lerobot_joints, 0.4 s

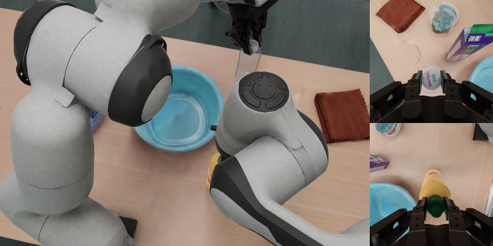R joints 50 -46 -3 -166 0 122 88, 198 -24 260, -1 6 -100, -100 -8 1, 27. L joints -20 21 0 -106 -28 118 73, 537 -40 207, -24 -36 -90, -84 54 1, 29. Camera -59 11 1061, 37 8 -92, 21 -98 0
{"right_j1.pos": 50.3, "right_j2.pos": -45.9, "right_j3.pos": -3.3, "right_j4.pos": -166.3, "right_j5.pos": 0.4, "right_j6.pos": 122.4, "right_j7.pos": 88.1, "right_grip.pos": 31, "left_j1.pos": -20.0, "left_j2.pos": 20.8, "left_j3.pos": -0.4, "left_j4.pos": -106.2, "left_j5.pos": -28.2, "left_j6.pos": 117.8, "left_j7.pos": 72.5, "left_grip.pos": 34}

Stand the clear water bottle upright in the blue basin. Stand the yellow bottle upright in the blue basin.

{"right_j1.pos": 49.2, "right_j2.pos": -40.2, "right_j3.pos": -2.5, "right_j4.pos": -150.5, "right_j5.pos": 0.8, "right_j6.pos": 113.4, "right_j7.pos": 95.3, "right_grip.pos": 0, "left_j1.pos": -17.5, "left_j2.pos": 6.7, "left_j3.pos": 1.1, "left_j4.pos": -112.0, "left_j5.pos": -24.3, "left_j6.pos": 108.9, "left_j7.pos": 73.3, "left_grip.pos": 0}
